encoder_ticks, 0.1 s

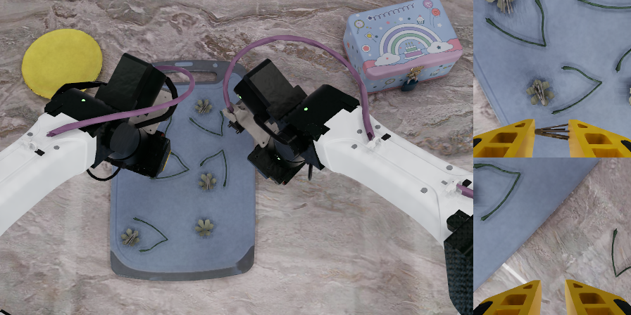R joints 40 105 78 -48 2 -7, 302 -55 88, 21 12 -97, 73 -68 7, 17. L joints -27 95 65 -44 -2 -6, 312 151 80, 23 -8 -97, -36 -93 -1, 24. Camera -1 -10 871, 36 2 -93, 1 -100 -2
2507,3246,2932,1498,2072,1967,17,1742,3133,2783,1544,2031,1984,24

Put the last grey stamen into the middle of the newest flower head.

2444,3286,3002,1400,2024,1856,16,1666,3066,2727,1546,2020,1933,20
